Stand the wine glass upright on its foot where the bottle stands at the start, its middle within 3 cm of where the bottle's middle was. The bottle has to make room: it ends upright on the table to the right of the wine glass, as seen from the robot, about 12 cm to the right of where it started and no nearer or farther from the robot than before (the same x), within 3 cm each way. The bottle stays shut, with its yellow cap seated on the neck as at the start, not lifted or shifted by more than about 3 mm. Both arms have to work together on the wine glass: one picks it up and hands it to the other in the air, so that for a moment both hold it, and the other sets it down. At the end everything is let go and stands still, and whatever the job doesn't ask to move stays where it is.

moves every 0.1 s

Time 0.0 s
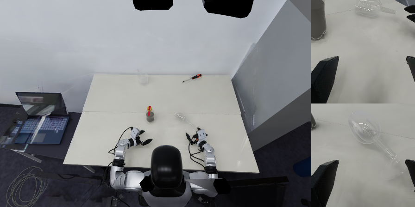C555 R558744370460528587592504540082e571733284 L488742360581531550558472424082e448731293

R501494500499499498500 L499499503501499501500
R501487500497499495500 L499498505502497501500
R499476502494498490500 L497496511503494503500
R496469504492497488500 L495494516505492504500
R495478505489496485500 L493493521506490505500
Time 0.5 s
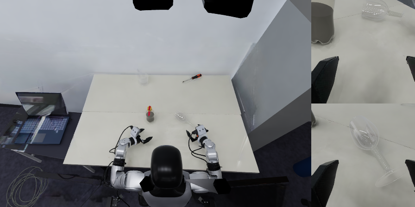C555 R558737371461537585590496543082e576729289 L487741363577531556563475426082e449731294

R497491505487496484500 L493492523507488506500
R497501506486496482500 L492492524508487506500
R496505507485496482500 L492492524508487507500
R498508507485497481500 L492492524508488507500
R500508508485498481500 L493491524508488507500
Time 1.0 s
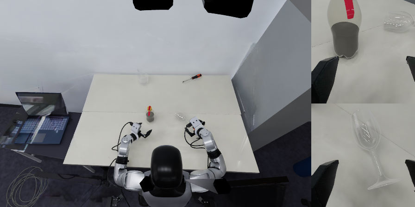C555 R555733375468560573583481552082e581718305 L485738373564529572577487437082e452732297

R501510507485498481500 L493492522507489506500
R503511508485498480500 L493494521506489506500
R504514509486498480492 L494495516505492505500
R504513509488498481492 L496497511504494504500
R506512506491500486500 L498498506502497503500
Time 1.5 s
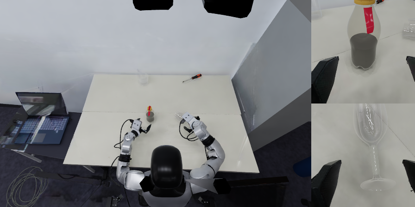C555 R553736379482580557572471563075e577706318 L483735381551526582585497448082e455733301

R505510505492500489489 L500498503
R503507506494500490490 L500498502
R503504509495500490494
R503503509496500491500
R503502508496500491491
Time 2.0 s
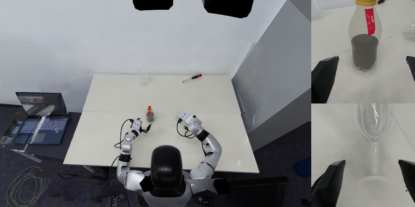C555 R553740381494588546565468569063e572701324 L483735382550526583586498449082e455733301

R503502508496499491492
R502499507498500494495
R503497506
R503495504
R502493505
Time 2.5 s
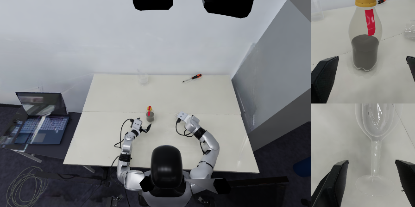C555 R554742381500591542562467571056e570699326 L483735382550526583586499448082e455733301

R501493505
R501493505
R501493505
R501493505
R501493505
R501493505
R501493505
R501494504
R501496502
R500497501
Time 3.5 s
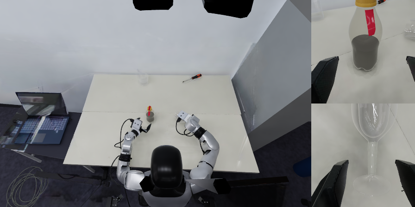C555 R554741382500590544562466570056e569699326 L483735382550526583586499449082e455733302

R500498501
R501498501
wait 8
R501503502500500500488 L502501505
R501506504500501500488 L503502511500499500500
R502514507500501500484 L506507522
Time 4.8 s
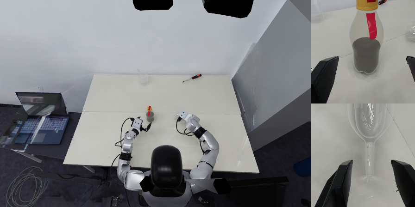C555 R555741384500590544563466570043e569699326 L484734385550525583586500449082e456732304

R503521508500501500490 L509512529500498499500
R506524508500501500491 L512516532
R506524507500500500495 L514519531
R504521506 L513518526
R504518505 L510518521
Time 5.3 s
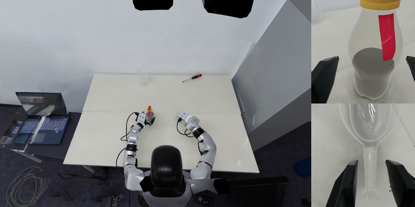C555 R557749387500590544564466569032e567703327 L489739397548525584587499450082e463730313

R503513503 L508512514
R502510501 L507508509
R501508500500500499468 L506504505500501500460
R499508499499500499468 L505502503500501500460
R499506499499500499482 L505500502500501500460
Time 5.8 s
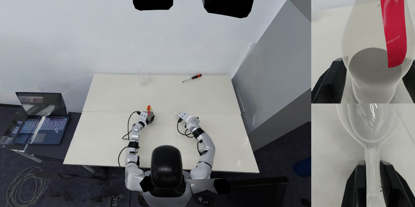C555 R558752388501589545564465568013e566704327 L490742401547526584587499451058e466728317

R499506498499499500488 L504500501500501500460
R498506497499499500488 L504500500500501500460
R498505497499499500488 L504500500500501500460
R497502495 L504498500
R496498494 L504496500
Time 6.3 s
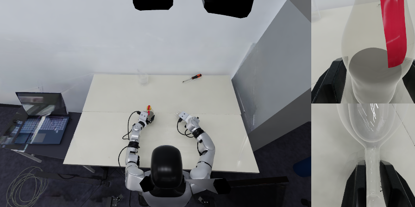C555 R558752388501589545564464568013e566704327 L490742401547526584587500451058e466728317

R495490491499498502490 L504491500
R495483489500498504490 L504486500
R493480486502495509490 L503482501
R492484482503493514490 L503478502
R488484481505490518490 L504480502503501498490
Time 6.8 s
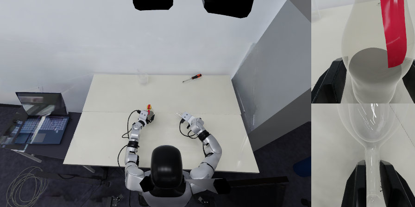C555 R558746383491588548565468570013e574703322 L490740401547529583587500451058e465727317

R486482482507489519490 L504483502503501498490
R485479484508489520490 L504487502
R487480485507490519490 L503489502
R490483490506492514490 L503490502
R489484492505493512490 L503490502
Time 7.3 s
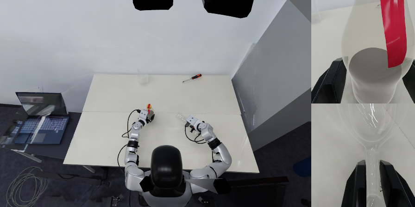C555 R556739377467578553563476574013e584705311 L491738401547528583587499451058e465727317

R492488492504494511490 L503490502
R493490491503495510490 L503491502
R493490492504495509490 L503491502
R494491493503496508490 L503491502
R495492493503496508490 L502491502
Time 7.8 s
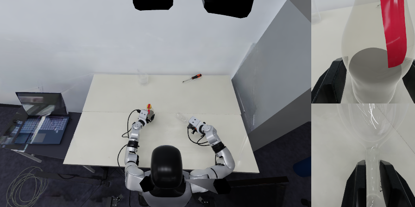C555 R555736374456571555562479576013e586706307 L491738401547528583587499451058e465727317

R495492493502496508490 L503491502
R496494494502496506490 L503491502
R496495496501497504490 L503491502
R496498497 L503491502
R497499497 L503491502
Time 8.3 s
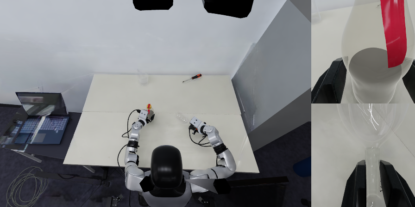C555 R554734373451567555560480577013e587706305 L491738401547528583587499451058e465727318

R497500498 L503491502
R497499498 L503492502
R498499498 L502494501
R498500498 L501497501
R498500498 L501498500
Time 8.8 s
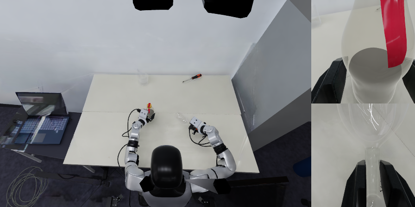C555 R554734373451567555560480578013e587706305 L491736401548526584587500450058e465727318

R498499498
R498500498
R498500498
R498500498
R498500498
R498500498
R498500498
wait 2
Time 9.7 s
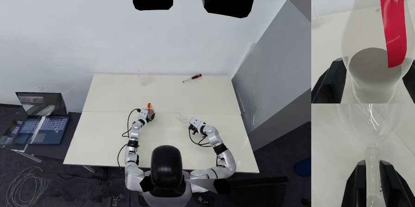C555 R554734373450567555560482578013e587706305 L491736401548526584587500450058e465727318

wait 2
L508500500500501500490
L517501500500503500490
L530501500500506501490
L538502500500507501490
L535502500500507501490
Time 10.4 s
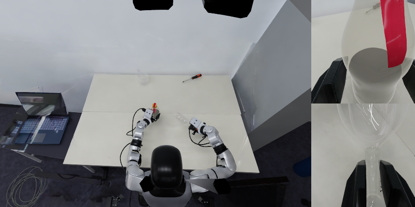C555 R554734373449567555560482578013e587706304 L500735401553525581584498445058e468727319

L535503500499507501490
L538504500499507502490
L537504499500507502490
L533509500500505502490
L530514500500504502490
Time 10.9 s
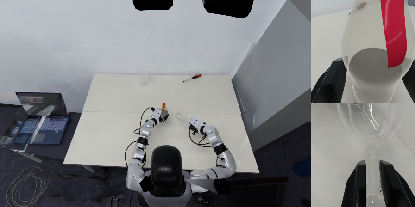C555 R554734373449567555560482578013e587706304 L517737400561526575578498437057e475725322

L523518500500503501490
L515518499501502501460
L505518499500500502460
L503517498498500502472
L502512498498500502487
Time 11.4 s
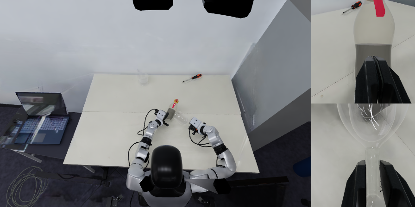C555 R554734373449567555560482578013e587706304 L521741400562524574577499436000e479724323

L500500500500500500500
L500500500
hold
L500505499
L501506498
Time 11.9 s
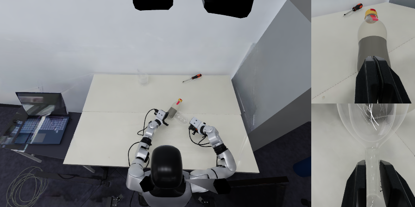C555 R554734373449567555560482578013e587706304 L521740401562522575577499436000e479724323

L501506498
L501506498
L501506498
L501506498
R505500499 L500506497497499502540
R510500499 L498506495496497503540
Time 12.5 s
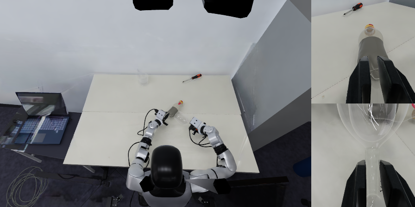C555 R554734372450567555560481578013e588706304 L521740401562523575578499437020e479724322

R517500498 L497507493494495504540
R521500499 L497508492494494504540
R519499499 L498507493495494504538
R516499500 L501511493494493504522
R514499500 L503514493493492505507
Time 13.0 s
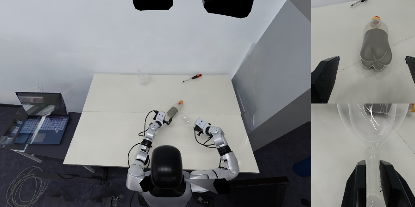C555 R561734371448566554560482578013e589704301 L519742399554529579583499444080e479727320

R511500500 L503514494494494505500
R507500500 L502513496495495504500
R504501500 L503513496496496504500
R503501500 L503514496495495504500
R503501500 L502514496495496504500
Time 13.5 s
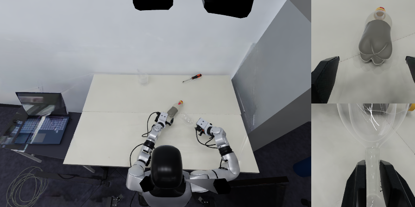C555 R563734371448566555560482578013e590704300 L520745398544537582588499452080e482728319

R503501501 L502513496495496503500
R503501501 L502511497496497503500
R503501501 L503509497497498503500
R502500500 L502507498498499502500
L502505498
